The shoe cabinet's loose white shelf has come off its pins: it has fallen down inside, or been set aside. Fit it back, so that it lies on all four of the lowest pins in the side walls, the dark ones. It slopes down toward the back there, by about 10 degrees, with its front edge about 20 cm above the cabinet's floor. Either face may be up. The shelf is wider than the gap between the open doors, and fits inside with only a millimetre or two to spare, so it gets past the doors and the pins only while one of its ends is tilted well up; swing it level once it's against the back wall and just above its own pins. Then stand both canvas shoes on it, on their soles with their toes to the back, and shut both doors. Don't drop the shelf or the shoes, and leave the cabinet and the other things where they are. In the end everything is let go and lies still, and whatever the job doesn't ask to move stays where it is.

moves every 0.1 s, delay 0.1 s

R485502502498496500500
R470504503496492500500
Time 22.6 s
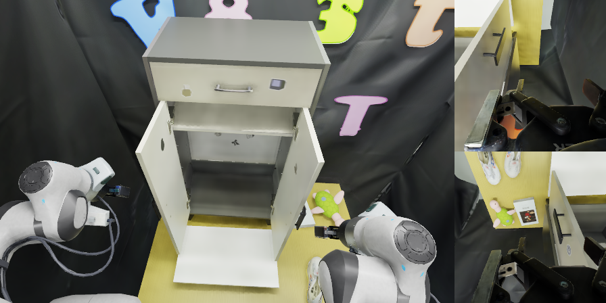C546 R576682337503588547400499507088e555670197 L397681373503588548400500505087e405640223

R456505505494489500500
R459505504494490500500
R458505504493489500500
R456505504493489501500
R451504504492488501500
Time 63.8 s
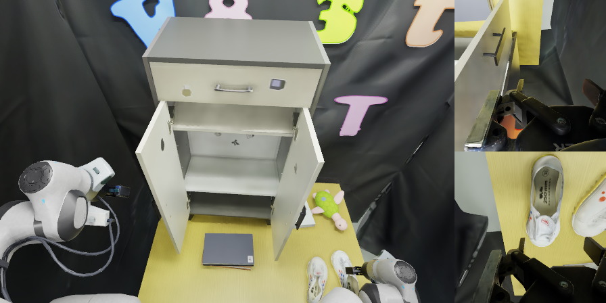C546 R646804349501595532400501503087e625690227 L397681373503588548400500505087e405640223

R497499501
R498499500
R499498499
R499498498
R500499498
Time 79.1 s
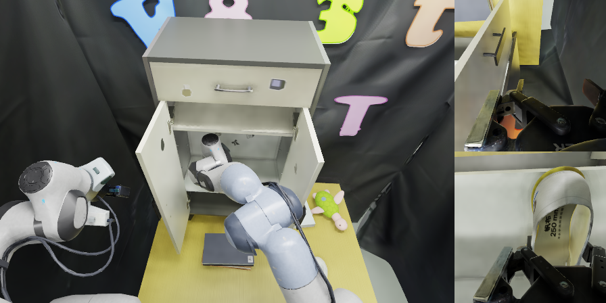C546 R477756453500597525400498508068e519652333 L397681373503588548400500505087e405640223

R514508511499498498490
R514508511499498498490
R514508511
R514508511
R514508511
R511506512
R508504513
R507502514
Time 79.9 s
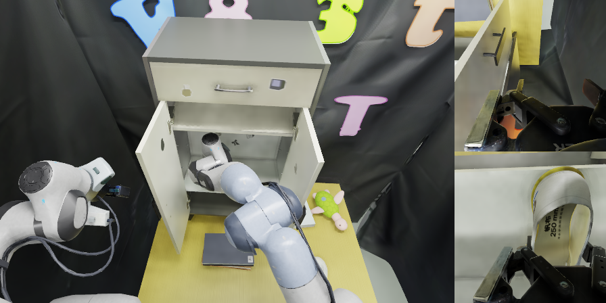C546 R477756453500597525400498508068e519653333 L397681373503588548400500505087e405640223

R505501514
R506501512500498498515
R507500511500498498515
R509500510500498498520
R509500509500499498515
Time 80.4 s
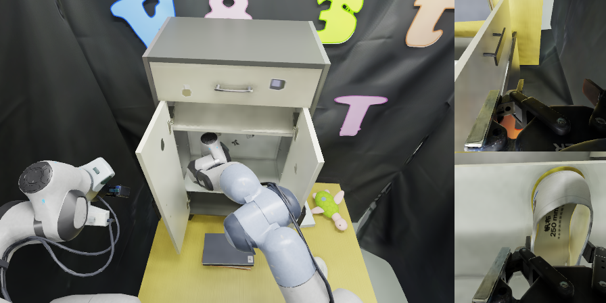C546 R476756455500597525400498507078e518655334 L397681373503588548400500505087e405640223

R511499509
R513498509
R513498508
R511498506
R507499504
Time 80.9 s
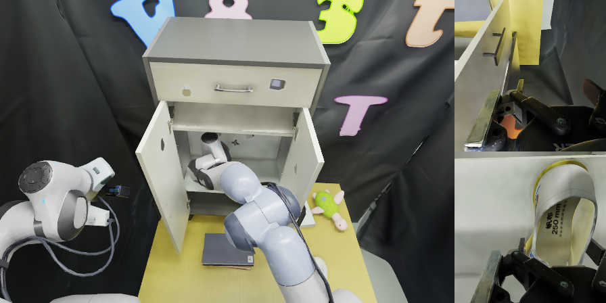C546 R477756456500597525400499507088e519656335 L397681373503588548400500505087e405640223

R502500501
hold
hold
R499497493502499499500
R498494488504499499500
R497490479507500499500
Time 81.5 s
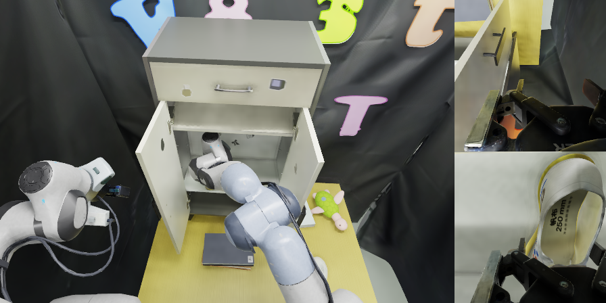C546 R478756457501597525400499506088e519656335 L397681373503588548400500505087e405640223

R498487470508500499500
R500483458508501499500
R501480449508502499500
R503479443507502500500
R504480440506502500500
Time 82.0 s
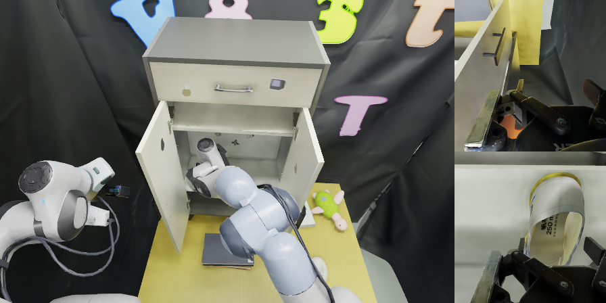C546 R474753452502593536400501504088e516649328 L397681373503588548400500505087e405640223

R507483438505502501500
R510486437504502501500
R514490437
R518493437
R521496437498501501500
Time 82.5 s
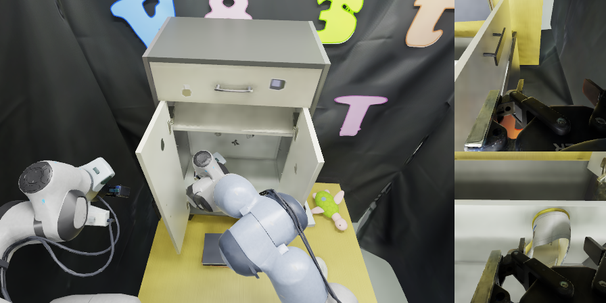C546 R475748436504591542400502505088e516637315 L397681373503588548400500505087e405640223

R524498437497500502500
R525499436496500502500
R525500435496500502500
R523500439496500503500
R521501437496500503500
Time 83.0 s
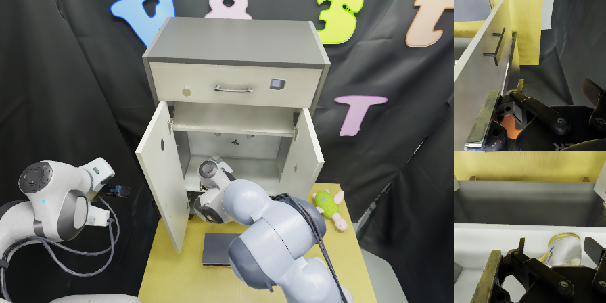C546 R484747421506592539400505505088e522628306 L397681373503588548400500505087e405640223

R521501436495500503500
R521501434495500503500
R515501444496500504500
R515502443496500504500
R516502441496500504500
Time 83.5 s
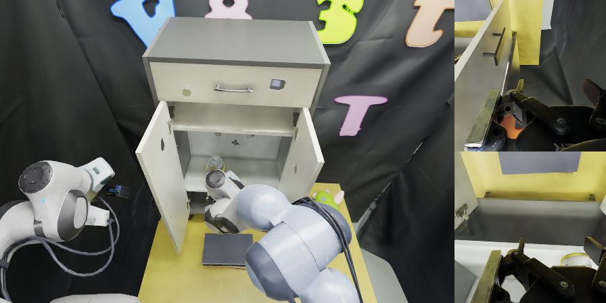C546 R492748407508593535400506505088e530622300 L397681373503588548400500505087e405640223

R518504436495500504500
R513503443495500504500
R515507442496500504500
R518509442496500503500
R522514439497500502500
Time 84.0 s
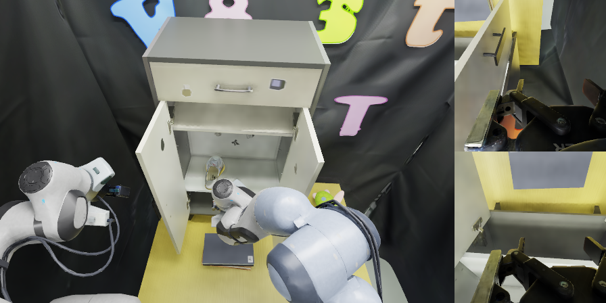C546 R500749395509594533400508505088e540617296 L397681373503588548400500505087e405640223

R515512447497500503500
R516515449498501503500
R517517452499501502500
R519520454500502502500
R514518458499501503500
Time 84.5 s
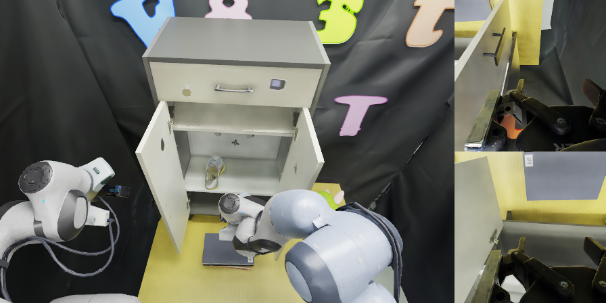C546 R509754385514593534401512507088e547615294 L397681373503588548400500505087e405640223

R510516462499501504500
R507514465499500504500
R505513467500500504500
R503512468499500505500
R501512469499500505500
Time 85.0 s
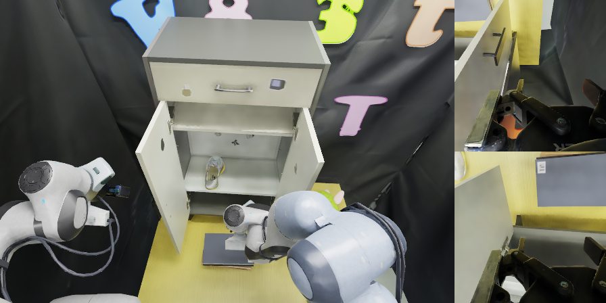C546 R516759380518592536402516509088e548615295 L397681373503588548400500505087e405640223

R500511471499500505500
R500511472499500505500
R499511472498500505500
R499511472498500505500
R498511473498499505500
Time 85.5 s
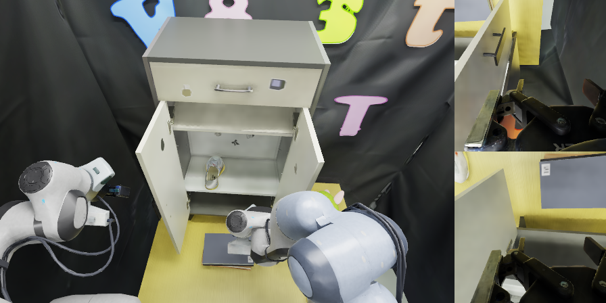C546 R519761378519591537402516511088e549615295 L397681373503588548400500505087e405640223

R496509474498499505500
R495509475498499505500
R494508476497499505500
R493507477497499505500
R493507477497499505500
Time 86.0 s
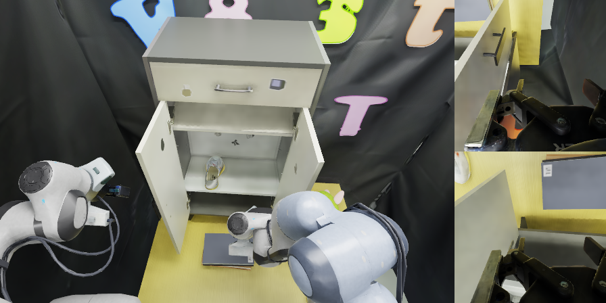C546 R520762377519591537402516511088e549615295 L397681373503588548400500505087e405640223

R493507477497499505500
R495506479498499504500
R496503485499500503500
R497499492
R497496497
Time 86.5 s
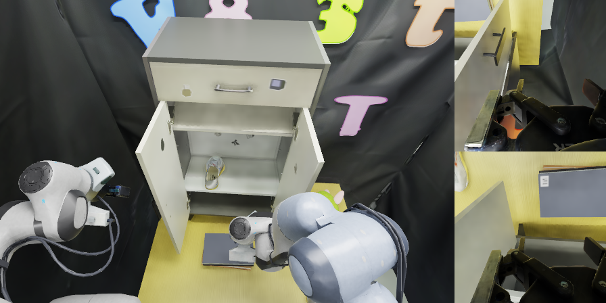C546 R519765372516592535401514510088e549615295 L397681373503588548400500505087e405640223

R498495500
R499496501
R501498501
hold
R502501500
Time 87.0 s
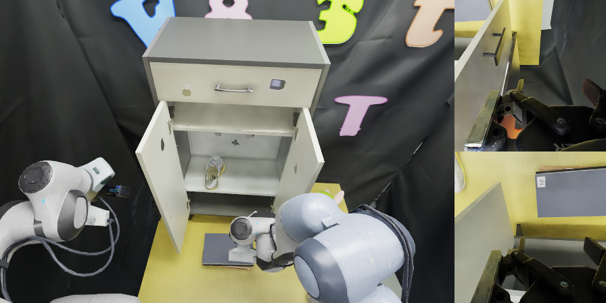C546 R518763371514593535401511510088e551615294 L397681373503588548400500505087e405640223

hold
hold
hold
hold
R509510493500500499500
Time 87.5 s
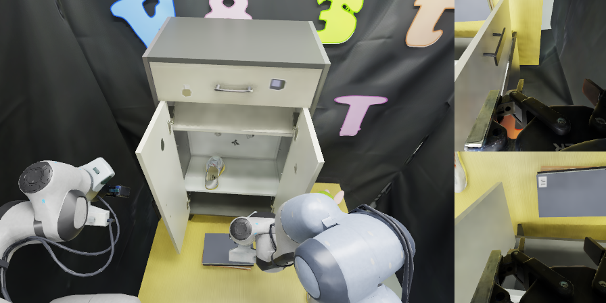C546 R519763371515592535401512510088e551615294 L397681373503588548400500505087e405640223

R518518485501501497500
R525524479501502497500
R529529475501503496500
R530532474500502496500
R529532475500502496500
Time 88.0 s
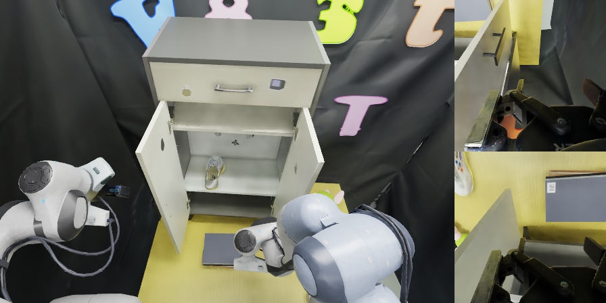C546 R525768365518591538402515511088e550615295 L397681373503588548400500505087e405640223

R529533473499502496500
R530533472498502496500
R529532472497502497500
R532529471496503497500
R534527470495503498500
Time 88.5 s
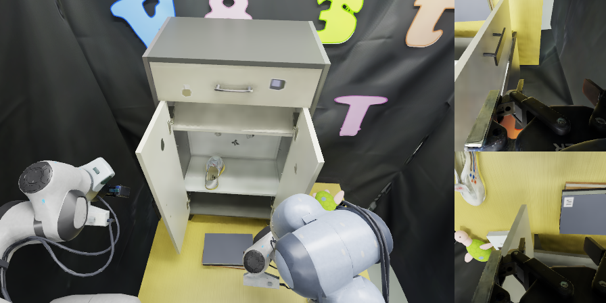C546 R536778356522589540402518513088e543617298 L397681373503588548400500505087e405640223

R537525468494503499500
R529520474494503499500
R532515474493504500500
R535511473491504501500e512503515
R540510470490505503500e521502515
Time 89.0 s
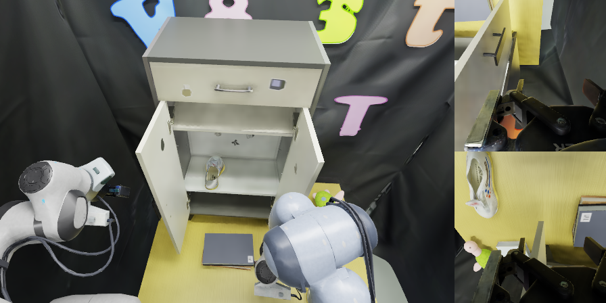C546 R547784348523590537403519515088e540619303 L397681373503588548400500505087e405640223

R546505469489506505500
R547499470488506507500
R542495472488506508500
R539490475489506509500e543495496
R539487480489507510500e545495494
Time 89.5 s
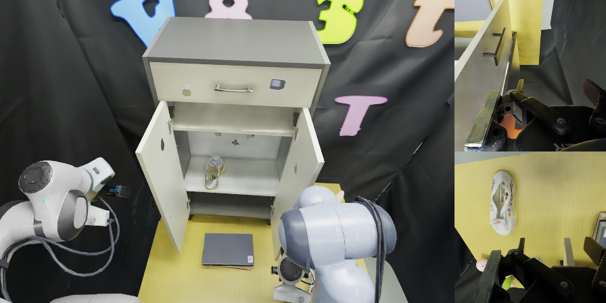C546 R564785339520595524403516518088e550619307 L397681373503588548400500505087e405640223

R535487485490506509500
R533489488491504509500
R529493491493503508500
R526499493493503508500
R526503493494503507500
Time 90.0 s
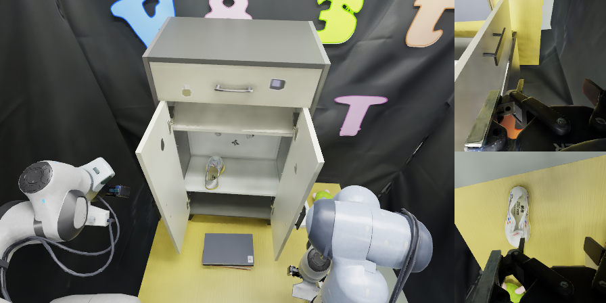C546 R578781335513598514403509524088e564619306 L397681373503588548400500505087e405640223

R528509493494504507500e543511508
R529515492494504507500e548515511
R529524492494505508500
R527531494495506509500
R522540501497506509500
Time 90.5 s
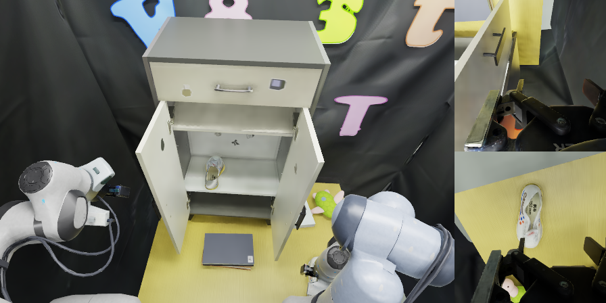C546 R592782334510599512404506529088e578621305 L397681373503588548400500505087e405640223

R519546506498505509500
R513545506499504509500e570539506
R509543506499503509500e566538500
R506538504500503508500
R504533503500503507500
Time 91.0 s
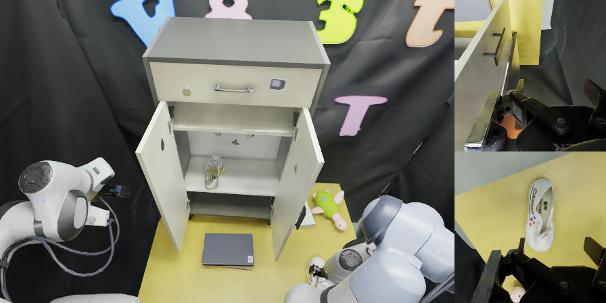C546 R602793336507599513406502535088e596629307 L397681373503588548400500505087e405640223

R500527505500503507500
R497523508500502507500
R494520509500501506500e528522495
R494519507500501506500e527521493
R493518504500501506500
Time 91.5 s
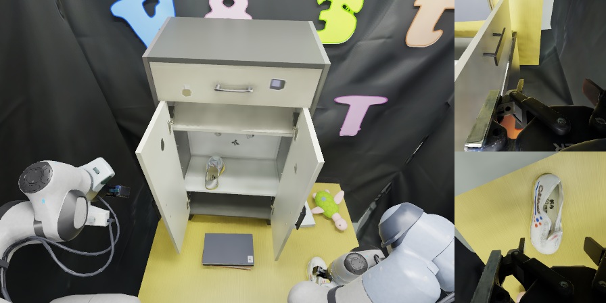C546 R607799338506599514408500538088e607635304 L397681373503588548400500505087e405640223

R494518501500501506500
R494518503500501506500
R491516504500501506500
R489514505500500506500
R487512504500500505500
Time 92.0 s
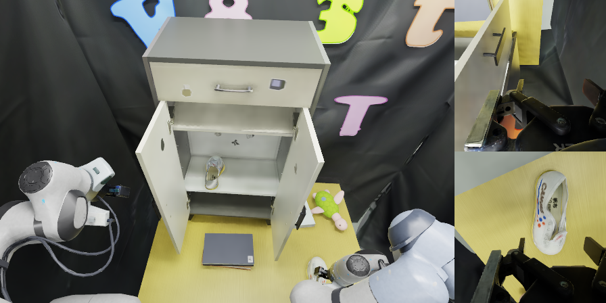C546 R609802338505599515408499540088e612638302 L397681373503588548400500505087e405640223

R487511503499500505500
R487510502499499505500
R487510501499499505500e511511499
R488509502499500505500e511511499
R491507501500500504500
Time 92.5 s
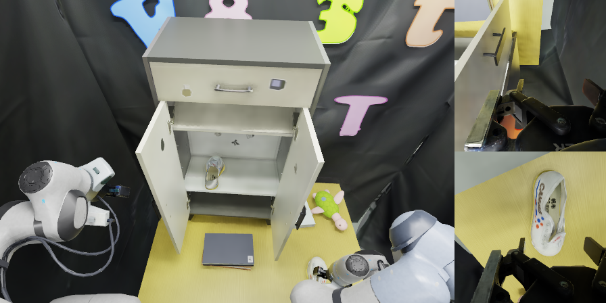C546 R608803339504599515408497539088e613640302 L397681373503588548400500505087e405640223

R495504501500500503500
hold
R501498500
R501496500
R501496500
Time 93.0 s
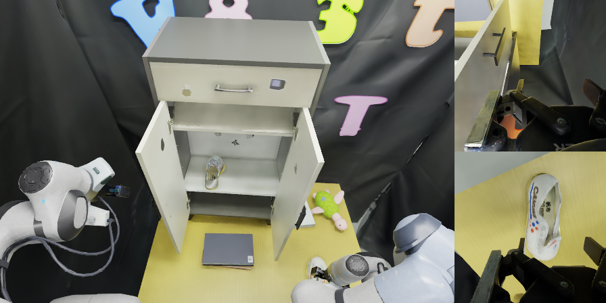C546 R606806339500599515408494539088e616642301 L397681373503588548400500505087e405640223

R501497499
R501497499
R501497499
R501497499
R501497499
R501497499
R501497499
R500498498
R499499498
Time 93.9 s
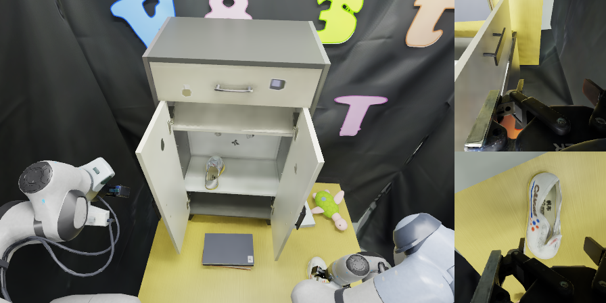C546 R607805339500599515408494539088e616642301 L397681373503588548400500505087e405640223

R498499498
R497500498
R498500498
hold
hold
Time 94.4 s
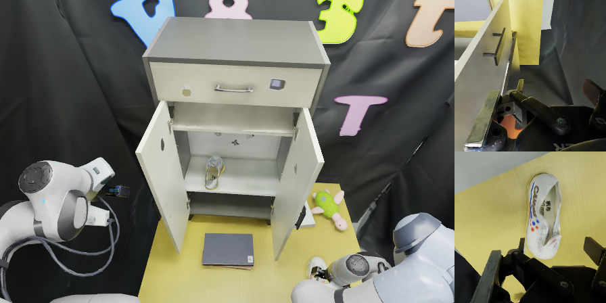C546 R606805339500599515408494539088e616642301 L397681373503588548400500505087e405640223

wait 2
R500515500501501499500
R499530499502501498500
R498532500
R493543501504501501500e542547474
R492551503505501502500e549559467
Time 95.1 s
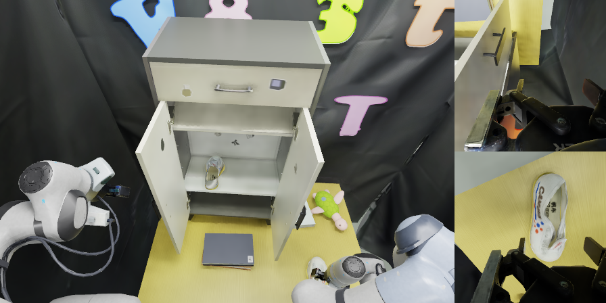C546 R607809338505599515408498539088e618644300 L397681373503588548400500505087e405640223

R494545505506500502500
R494550507507500503500
R496553511508500502500
R498545515507500501500e533562467
R497544517507500502500e530562467
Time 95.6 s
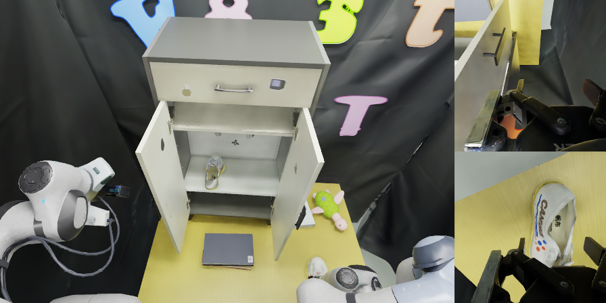C546 R606822335506598517408498540088e630658293 L397681373503588548400500505087e405640223

R496543517507500502500
R497541515506501502500
R498540515505501501500
R498530515505500501500e513546476
R498521514505500501500e510536478
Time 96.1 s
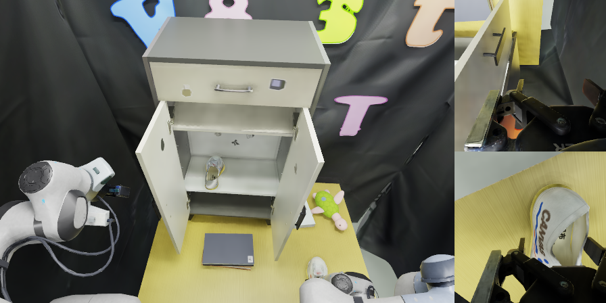C546 R605834336505598519408497540088e636672287 L397681373503588548400500505087e405640223

R499514512505500501460
R500510512505501501460
R501508512504501501460
R505509511504501500460
R506510511503501499460
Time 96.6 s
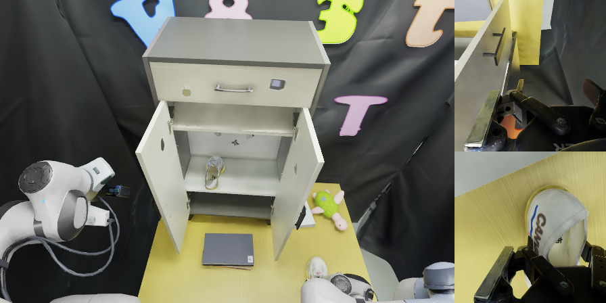C546 R603836336503598520408495539066e638676284 L397681373503588548400500505087e405640223

R506510511503501499460
R506510511503501499460
R506510511503501499490
R505510511503501499490
R505510511503501499490
R505510511503501499490
R504493510503501499490
R503477510
R490470506499497502490e494476494
R476466500496494505490e490468506
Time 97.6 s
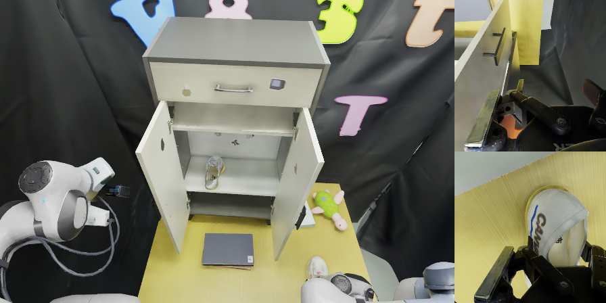C546 R603834337503598520408495539066e637675284 L397681373503588548400500505087e405640223

R468467495494491506490
R462471491493490507490
R459475490491488507490
R460480491491488507490
R459481490491488507490e480475545
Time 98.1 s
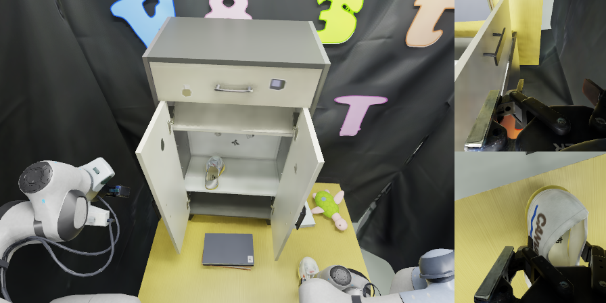C546 R591826333493599509405490529066e633666291 L397681373503588548400500505087e405640223

R458481490491488507490e477477545
R462482489492489507490
R460482489491489507490
R459481489491490506490
R458481489492490506490e471480536
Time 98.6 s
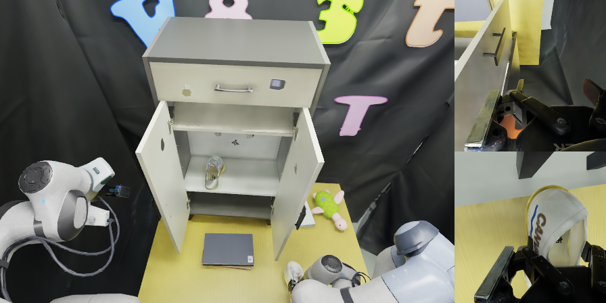C546 R576821328484599494403485518066e625659307 L397681373503588548400500505087e405640223

R456479491493492504490e471480530
R455478492493494502490
R455477492494496501490
R454476495495498499490
R455475498496500496490
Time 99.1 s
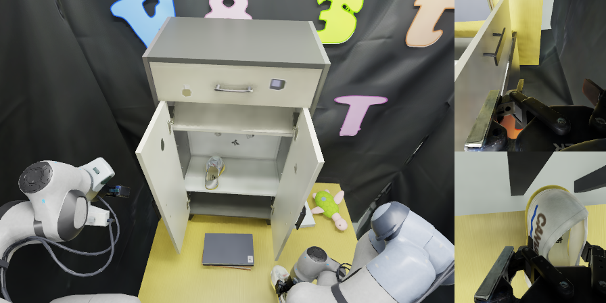C546 R560815324481596482402483511066e614654319 L397681373503588548400500505087e405640223

R456476500496502494490
R456474503498504492490
R458474507499506491490
R461474509501506490490
R473479509501505492490
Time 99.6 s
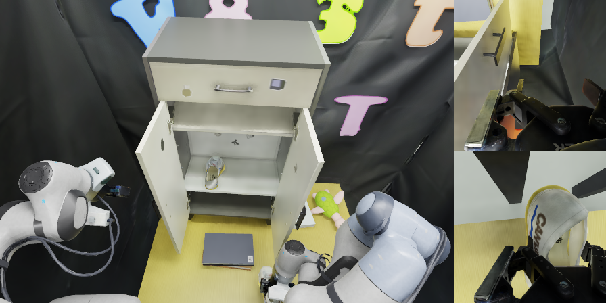C546 R543808322487596477402490514066e604648325 L397681373503588548400500505087e405640223

R472472519505506490490
R469465528508507488490
R476470526508506490490
R486478520507504493490
R496487512506502496490
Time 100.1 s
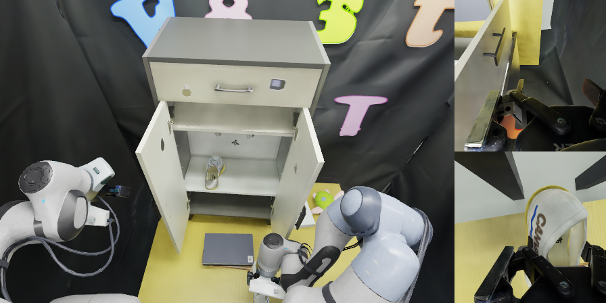C546 R531799327496598481402500520066e592640326 L397681373503588548400500505087e405640223

R501494508504502498490e490490495
R498496507503503500490
R496497508502502501490
R495497508502502501490
R496497508
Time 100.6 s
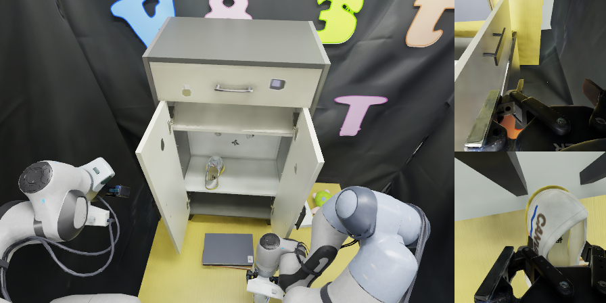C546 R532797328499599483402503521066e587636325 L397681373503588548400500505087e405640223

R496498507
R498498506
R499499505
R500500504
R500501502
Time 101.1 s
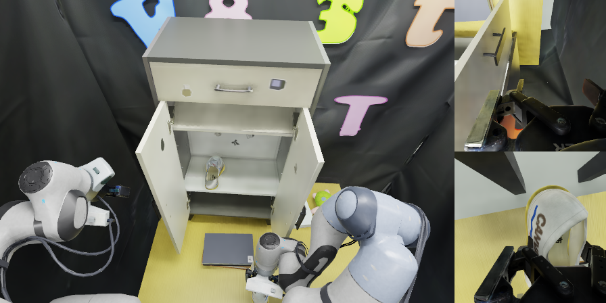C546 R531796329499599484403502522066e587635324 L397681373503588548400500505087e405640223

hold
hold
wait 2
R491489514505501497490
R484477528511502494490
R484467542516502491490
